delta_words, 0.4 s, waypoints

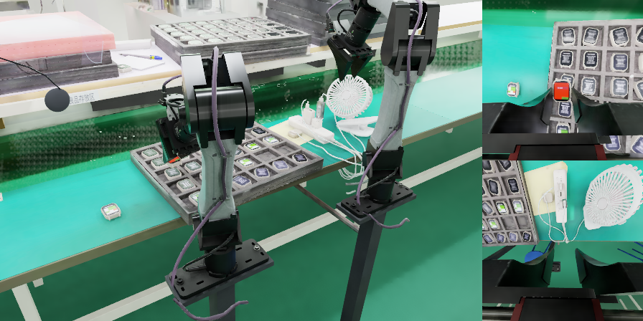R 317 343 1104, -23 91 36, 85 1 52, 47. L -179 488 863, -57 61 55, 75 11 65, 39. Camera 584, 0 50 86, 100 0 0

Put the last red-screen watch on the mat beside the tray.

R right 0 tipaway 0 close 1 L left 101 up 11 near 37 tipaway 5 cw 3 tipleft 6 close 12
